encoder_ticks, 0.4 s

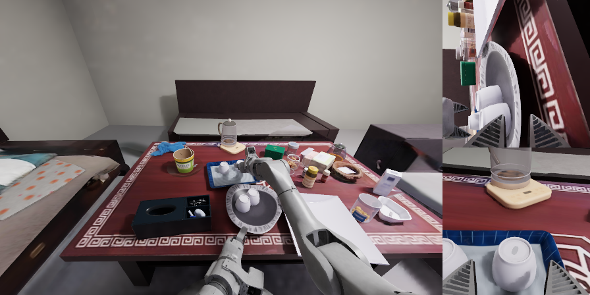R joints -23 -2 -14 -85 14 -54 -10, 783 -103 80, 82 12 -55, 15 -99 1, 83. L joints 55 39 76 -133 92 54 -31, 376 -67 53, 82 -39 -42, -37 18 -91, 27. Base. Camera 37 24 624, 87 0 -50, 1 -100 1
1783,2024,1885,1081,2208,1438,1934,83,2677,2489,2910,540,3093,2658,1694,27,0,0,2048

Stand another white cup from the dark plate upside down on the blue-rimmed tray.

1617,2077,1904,740,2208,1255,1800,84,2739,2596,2932,420,3162,2688,1682,28,0,0,2048
